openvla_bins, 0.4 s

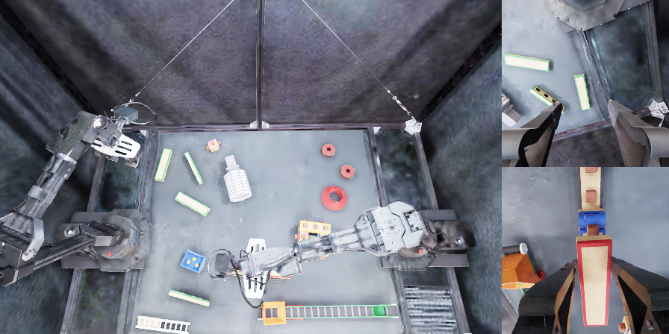R 20 307 916, 3 39 92, 7 -92 39, 31. L -370 -16 908, 2 39 92, -94 -30 15, 56. Camera 1056, -2 -40 -92

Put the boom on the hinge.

127 132 136 128 128 129 0 128 128 128 128 128 128 242
